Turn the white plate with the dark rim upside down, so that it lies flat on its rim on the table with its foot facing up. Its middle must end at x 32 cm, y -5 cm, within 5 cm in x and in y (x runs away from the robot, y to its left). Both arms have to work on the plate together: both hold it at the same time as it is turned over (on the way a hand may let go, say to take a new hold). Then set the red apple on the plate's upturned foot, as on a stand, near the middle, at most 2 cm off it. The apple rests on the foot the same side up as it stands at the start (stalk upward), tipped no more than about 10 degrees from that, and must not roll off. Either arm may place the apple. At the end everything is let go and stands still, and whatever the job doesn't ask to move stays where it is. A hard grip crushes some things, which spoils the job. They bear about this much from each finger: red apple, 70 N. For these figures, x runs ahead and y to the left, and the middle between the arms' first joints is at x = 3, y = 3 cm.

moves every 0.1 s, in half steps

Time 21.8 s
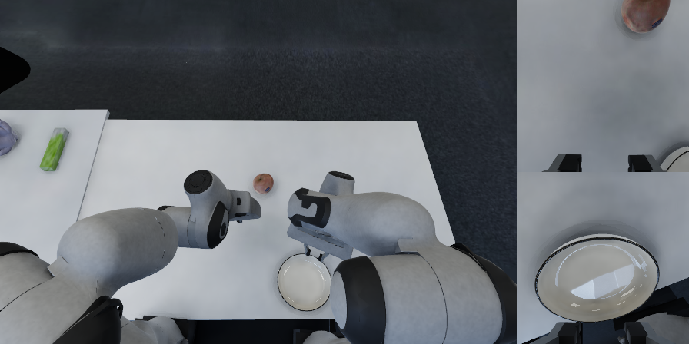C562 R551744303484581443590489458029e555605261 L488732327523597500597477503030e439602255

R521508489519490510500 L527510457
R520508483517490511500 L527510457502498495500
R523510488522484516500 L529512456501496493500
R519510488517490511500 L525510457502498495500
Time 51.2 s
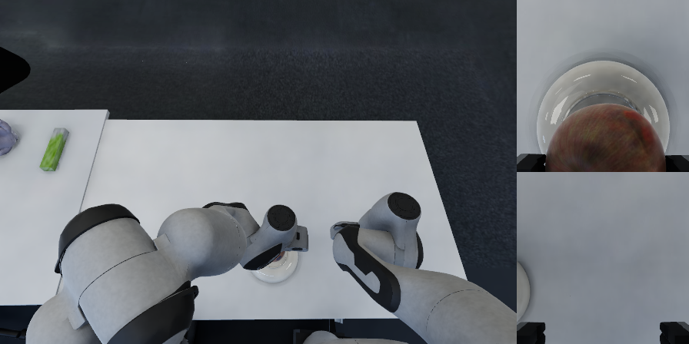C562 R583726312499600500600501493076e565603221 L519749312500600500600500492076e461610268

L501514497
L501516497
L503512496
L501506497
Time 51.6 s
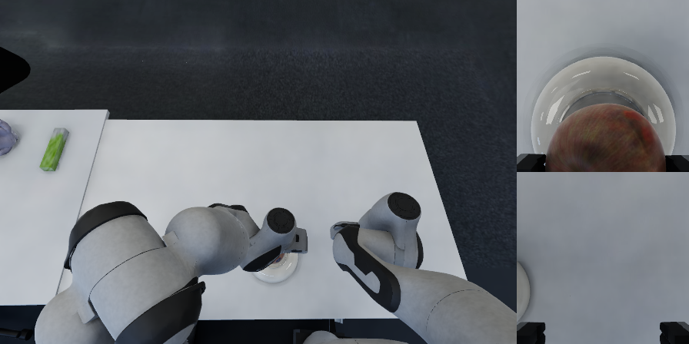C562 R583726312499600500600501493076e565603221 L519752311500600500600500492076e462611269

hold
hold
hold
hold
L500498500500500500514
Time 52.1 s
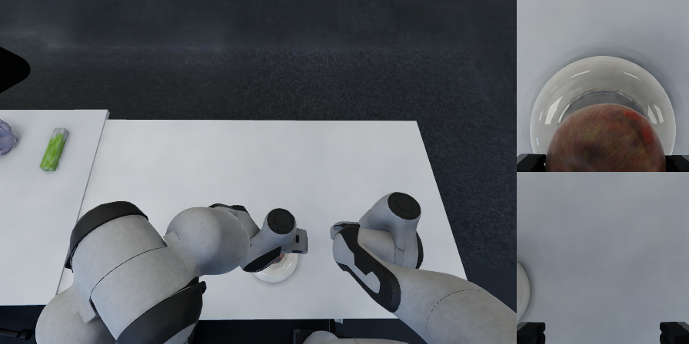C562 R583726312499600500600501493076e565603221 L519752311500600500600500492076e463612269

hold
hold
hold
hold
L500492500
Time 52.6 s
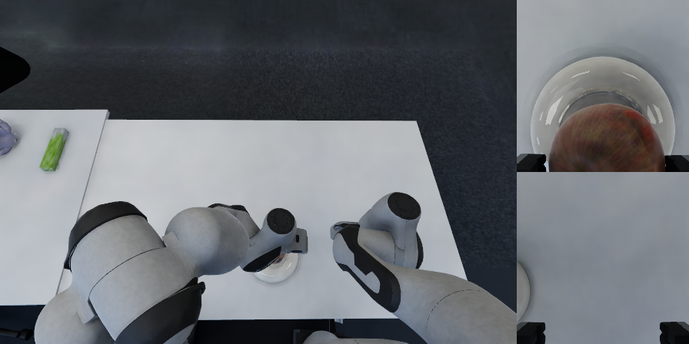C562 R583726312499600500600501493076e565603221 L519752311500600500600500492076e462611269

L500482500
L500484500
L500494500
hold
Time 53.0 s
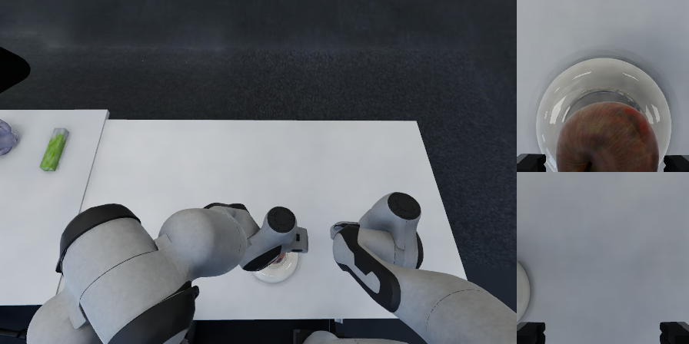C562 R583726312499600500600501493076e565603221 L519749311500600500600500492076e460610268

hold
hold
hold
L502464499
L502430499
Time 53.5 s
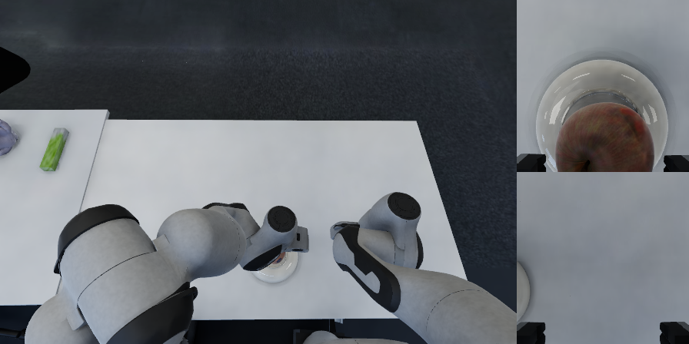C562 R583726312499600500600501493076e565603221 L520746312501600500600499492076e458609266

L499400498
L494400497
L496450497
L498490496
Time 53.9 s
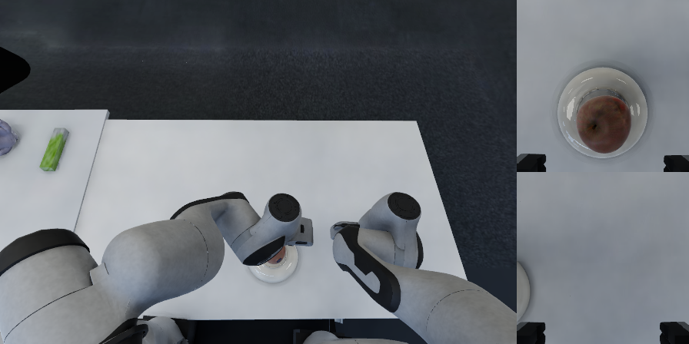C562 R583726312499600500600501493076e565603221 L519729311500600500600500492076e447604256

L499512498
L500506500
L500496500
hold
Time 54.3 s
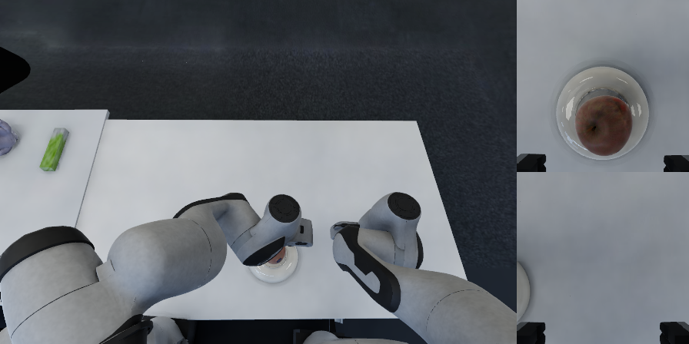C562 R583726312499600500600501493076e565603221 L519731311500600500600500492076e448604257

hold
hold
hold
hold
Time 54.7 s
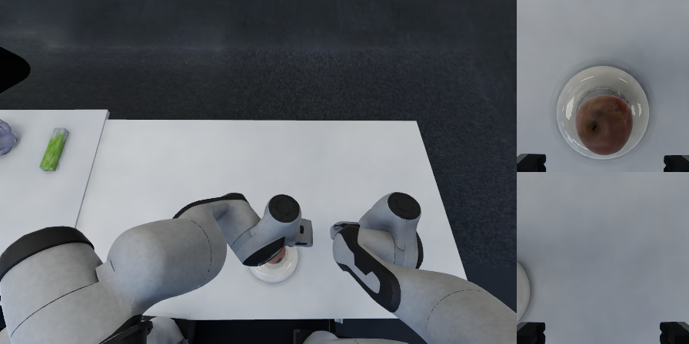C562 R583726312499600500600501493076e565603221 L519731311500600500600500492076e448604257

hold
hold
hold
hold
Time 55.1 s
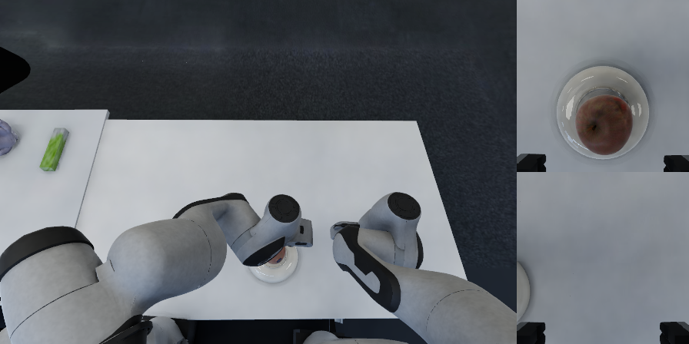C562 R583726312499600500600501493076e565603221 L519731311500600500600500492076e448604257

hold
hold
hold
hold
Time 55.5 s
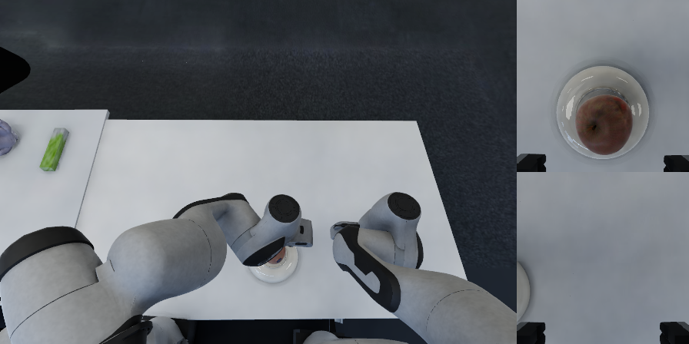C562 R583726312499600500600501493076e565603221 L519731311500600500600500492076e448604257

done
